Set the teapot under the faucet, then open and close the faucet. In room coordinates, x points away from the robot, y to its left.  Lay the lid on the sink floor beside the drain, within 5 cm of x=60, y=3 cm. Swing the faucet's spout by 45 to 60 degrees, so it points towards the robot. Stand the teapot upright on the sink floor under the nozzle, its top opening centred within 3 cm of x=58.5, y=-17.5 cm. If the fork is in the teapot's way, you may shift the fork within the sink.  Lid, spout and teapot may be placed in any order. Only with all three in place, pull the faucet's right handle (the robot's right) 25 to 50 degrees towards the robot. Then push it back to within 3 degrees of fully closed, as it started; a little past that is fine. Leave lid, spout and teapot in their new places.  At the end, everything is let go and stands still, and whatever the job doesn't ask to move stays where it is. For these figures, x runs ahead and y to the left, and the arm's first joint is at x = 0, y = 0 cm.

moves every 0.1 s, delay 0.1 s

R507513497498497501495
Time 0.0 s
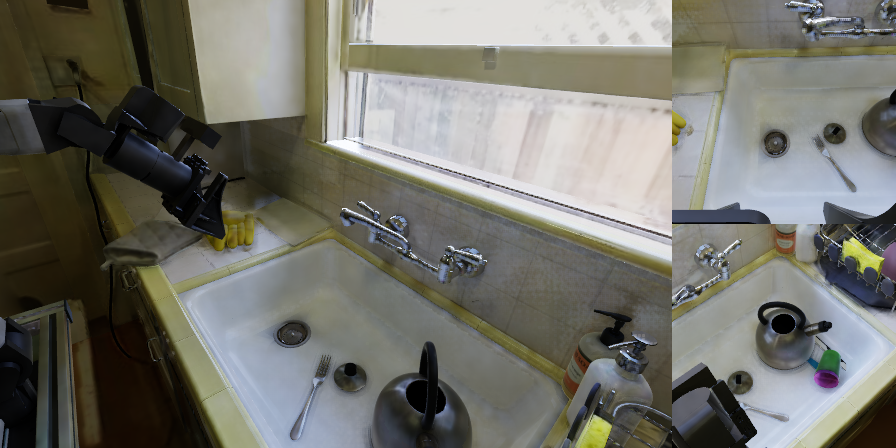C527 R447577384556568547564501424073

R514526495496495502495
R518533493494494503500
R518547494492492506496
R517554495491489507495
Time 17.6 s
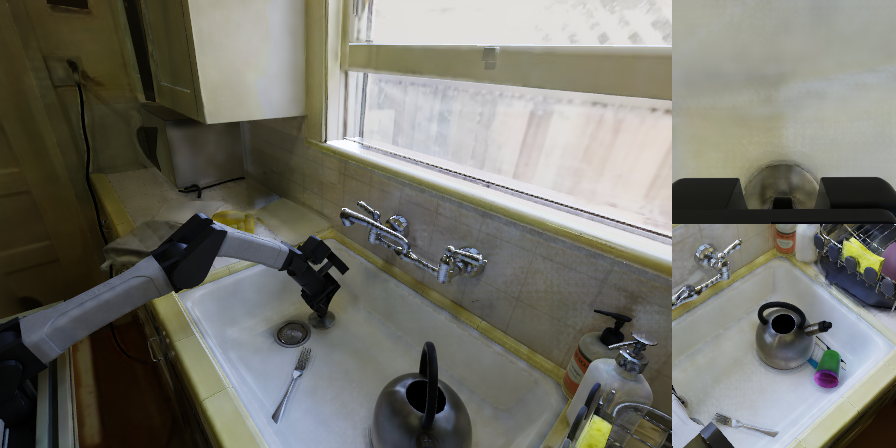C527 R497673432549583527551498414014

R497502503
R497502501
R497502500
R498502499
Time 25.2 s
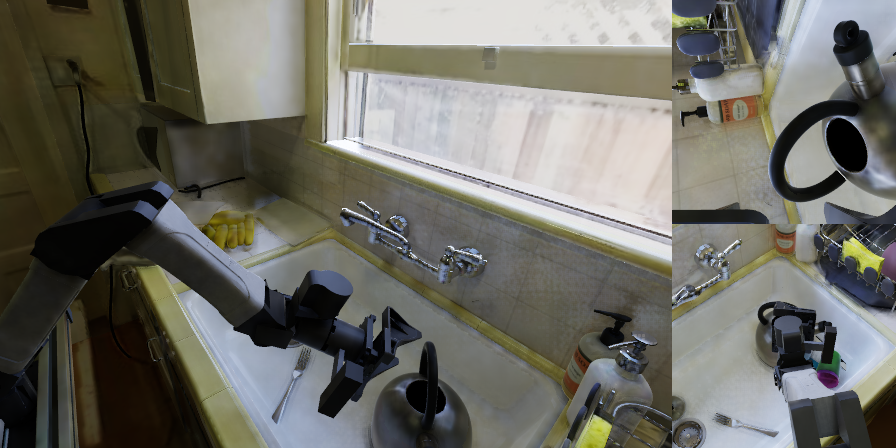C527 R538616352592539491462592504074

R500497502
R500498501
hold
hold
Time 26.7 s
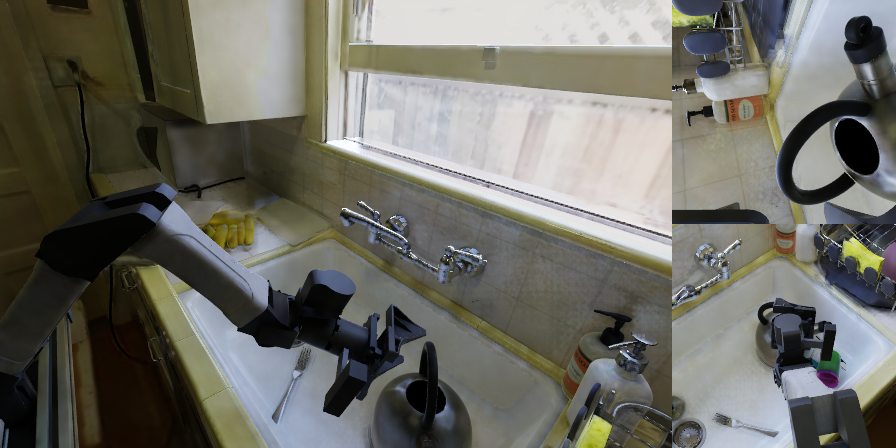C527 R541615352593536490465593505074

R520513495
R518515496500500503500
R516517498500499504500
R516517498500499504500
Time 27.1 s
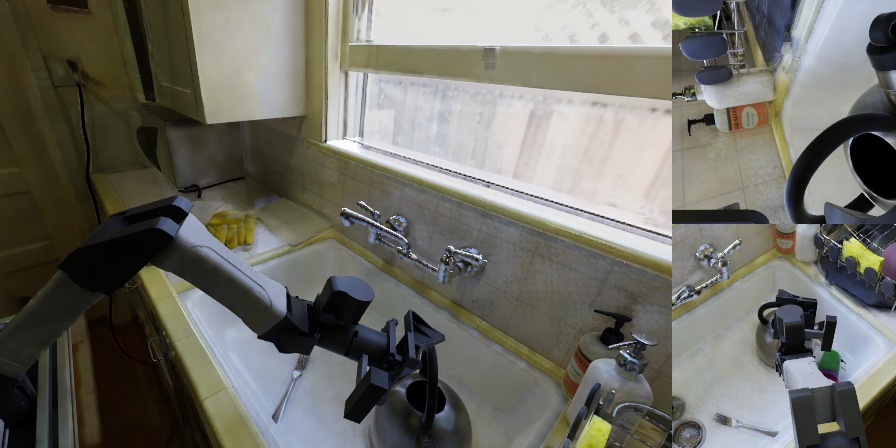C527 R548616350593534489466594506074

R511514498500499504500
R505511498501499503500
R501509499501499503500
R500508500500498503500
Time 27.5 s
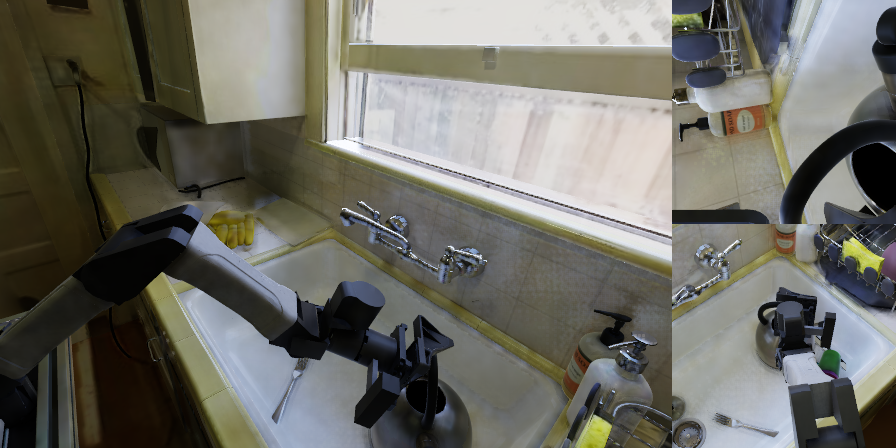C527 R551618350593535489466594506074

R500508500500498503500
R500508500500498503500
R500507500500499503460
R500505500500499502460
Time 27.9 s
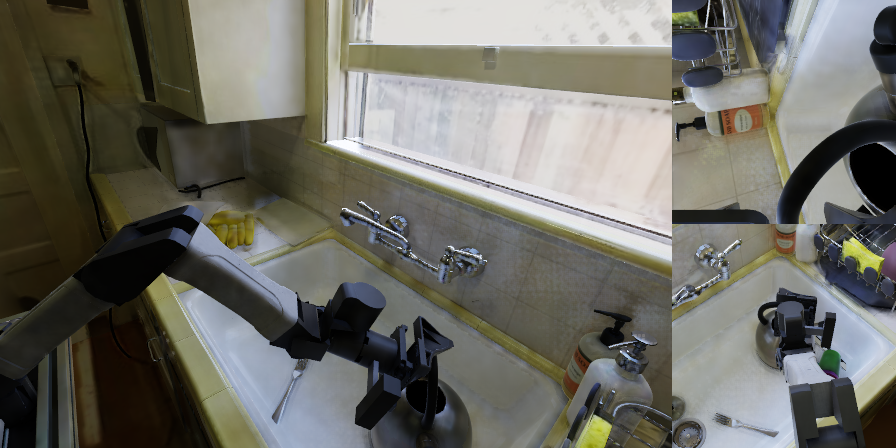C527 R551619350593536490464593506067

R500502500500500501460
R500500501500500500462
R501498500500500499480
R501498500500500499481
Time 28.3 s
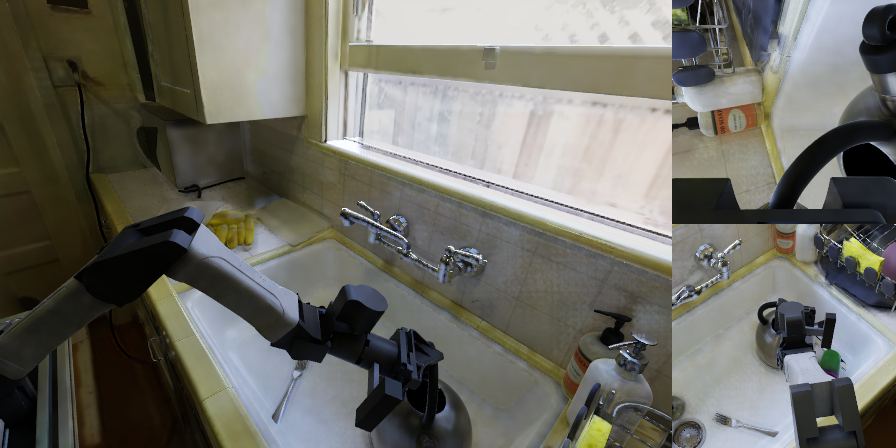C527 R551621350592538491463593506019

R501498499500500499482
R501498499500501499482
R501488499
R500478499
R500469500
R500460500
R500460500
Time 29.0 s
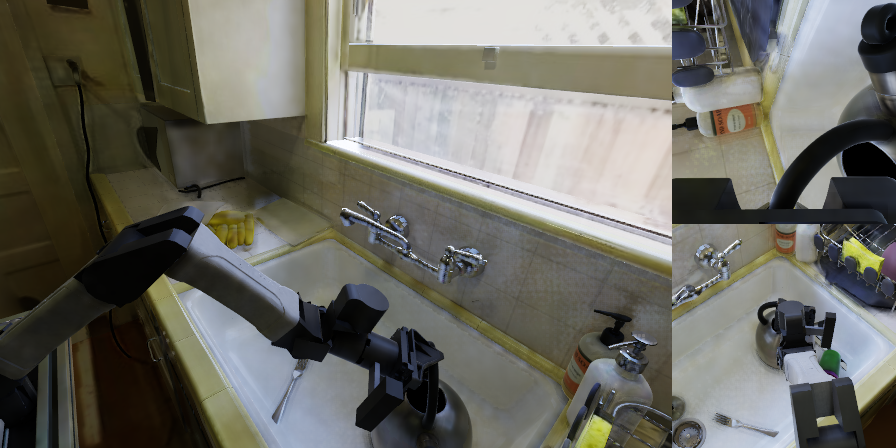C527 R551621350592539491462592506019

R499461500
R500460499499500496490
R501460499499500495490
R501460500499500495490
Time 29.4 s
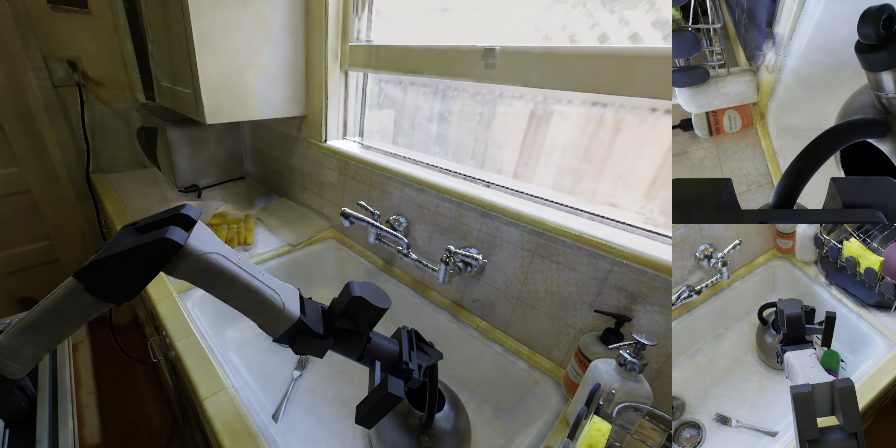C527 R551621350590542491459591507019

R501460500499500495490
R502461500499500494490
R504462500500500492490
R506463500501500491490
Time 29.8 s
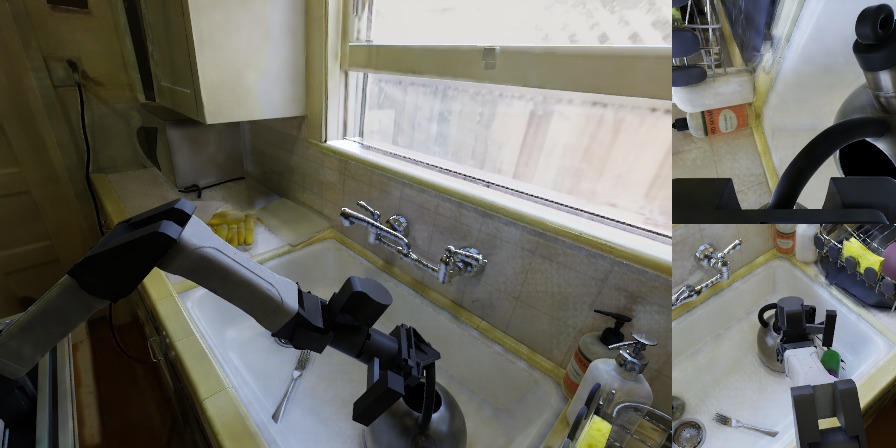C527 R549620350589545491455589505018

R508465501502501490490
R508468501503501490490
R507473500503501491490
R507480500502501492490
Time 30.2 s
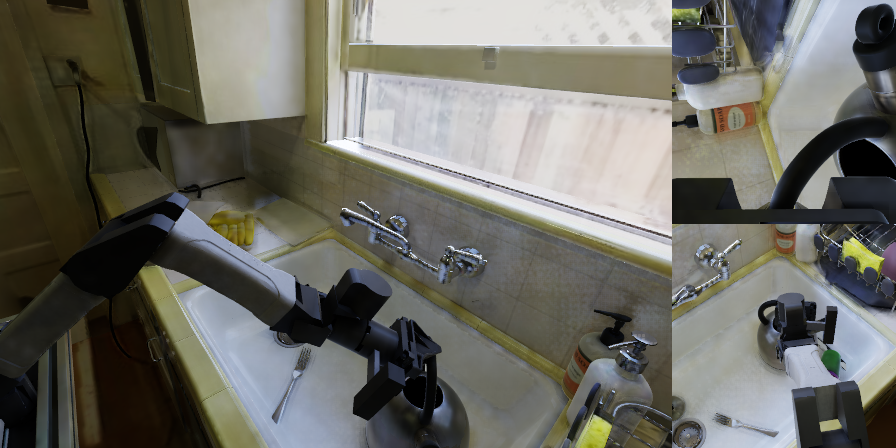C527 R549617350589544491456590503018

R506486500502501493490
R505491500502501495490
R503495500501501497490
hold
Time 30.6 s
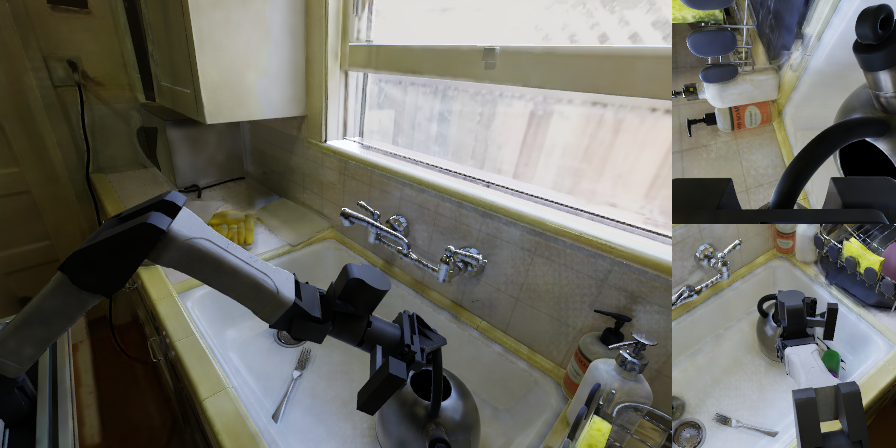C527 R551611350592539491462592505018

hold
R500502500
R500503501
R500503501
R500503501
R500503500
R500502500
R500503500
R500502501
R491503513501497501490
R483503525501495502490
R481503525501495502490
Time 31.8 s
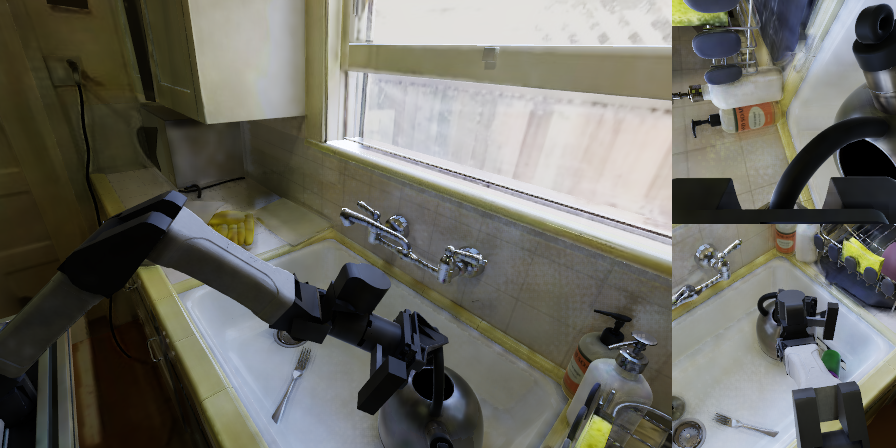C527 R551611350592537490463593505018

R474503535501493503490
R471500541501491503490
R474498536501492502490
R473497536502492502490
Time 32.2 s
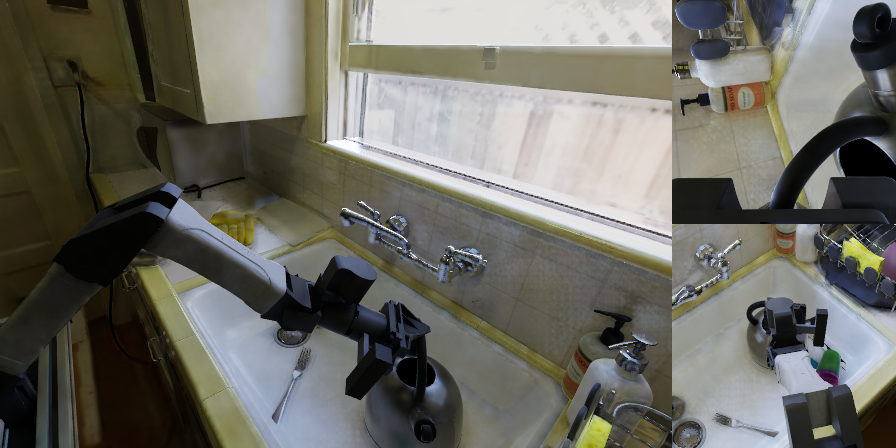C527 R545613359591540495460592503018

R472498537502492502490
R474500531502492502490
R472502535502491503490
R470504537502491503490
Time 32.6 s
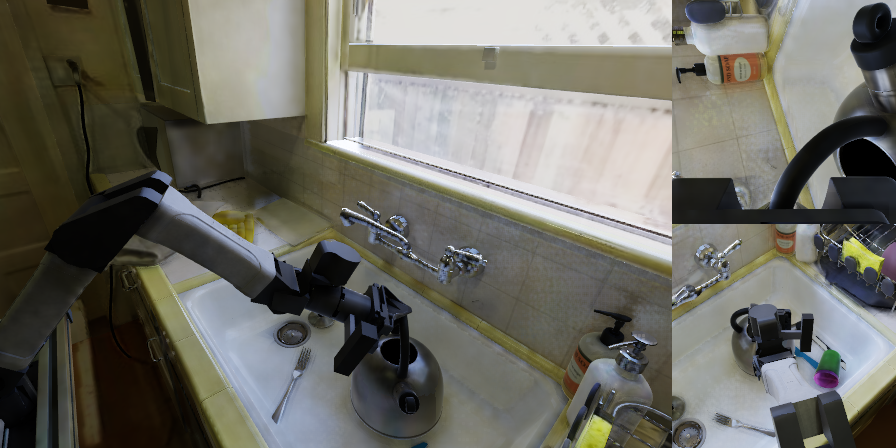C527 R540611368591541501459591502018

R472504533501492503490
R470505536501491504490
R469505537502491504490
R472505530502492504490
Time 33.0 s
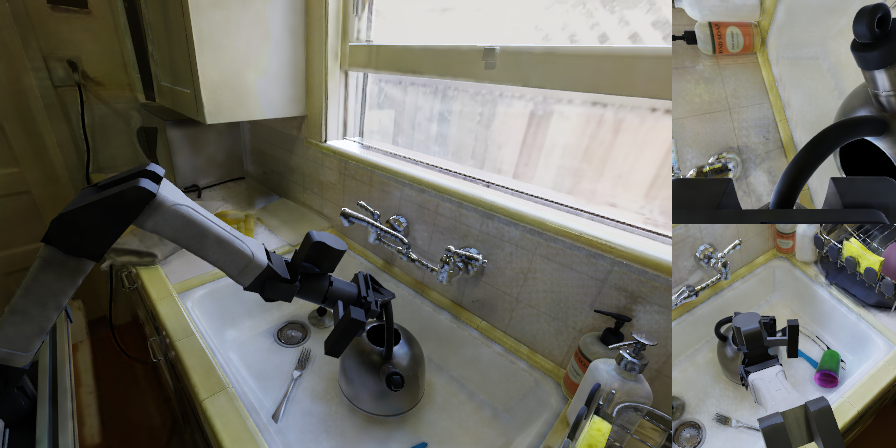C527 R532611380590542508458591500018

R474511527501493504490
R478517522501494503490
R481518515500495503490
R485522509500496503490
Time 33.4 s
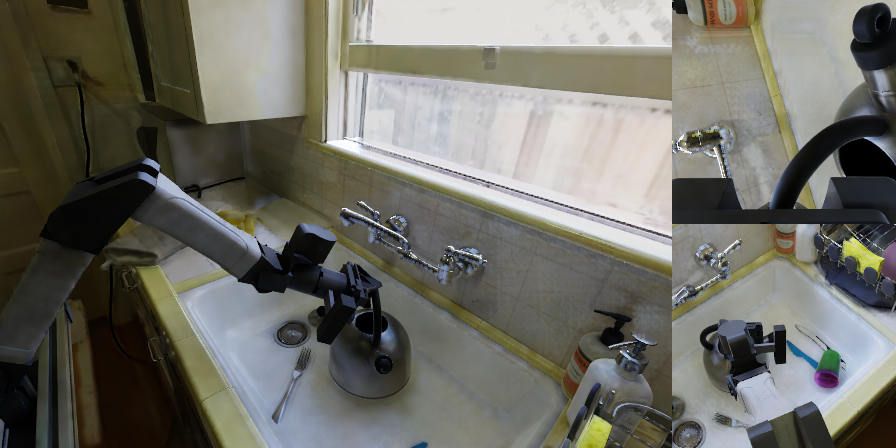C527 R528611387590542514457590499018

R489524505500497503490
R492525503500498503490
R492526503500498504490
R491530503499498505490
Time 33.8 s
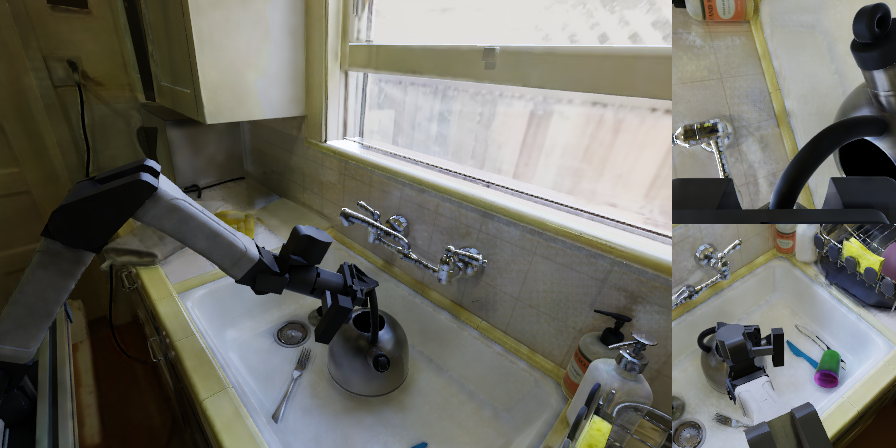C527 R526612389590541515459591499018

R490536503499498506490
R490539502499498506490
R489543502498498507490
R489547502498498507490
